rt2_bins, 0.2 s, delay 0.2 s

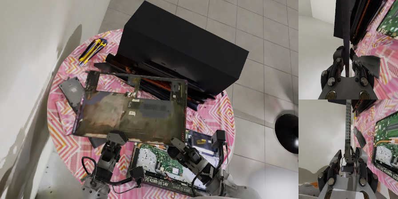R 283 -85 189, 76 60 -24, -10 -25 -96, 42. L 328 68 135, 89 -46 4, -10 -28 -95, 4. Camera 151 201 868, 36 -29 -89, -11 -96 27

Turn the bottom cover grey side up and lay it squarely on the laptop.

0 110 109 131 116 121 133 166 128 128 128 128 128 128 255
